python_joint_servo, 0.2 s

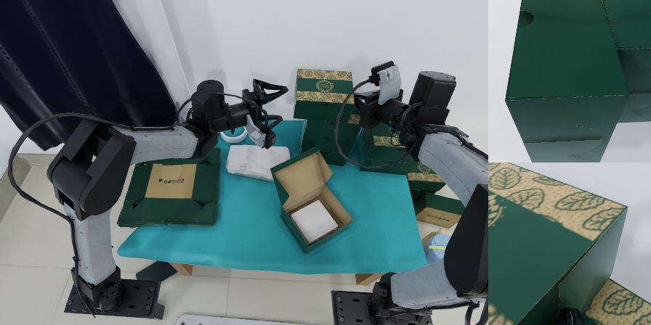R joints -6 87 57 4 -36 -15, 447 -260 229, 79 50 -35, 53 -85 0, 0. L joints -32 116 72 41 35 92, 425 -74 221, 38 -92 -5, -3 5 -100, 95. Camera -84 -34 738, 54 6 -84, 6 -100 -4
right.servo_j([-0.108, 1.518, 0.998, 0.076, -0.625, -0.268])
right.gripper.move(0.000)
left.servo_j([-0.557, 2.026, 1.248, 0.711, 0.615, 1.601])
left.gripper.move(0.095)

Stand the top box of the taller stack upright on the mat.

right.servo_j([-0.112, 1.516, 0.997, 0.072, -0.630, -0.271])
left.gripper.move(0.096)
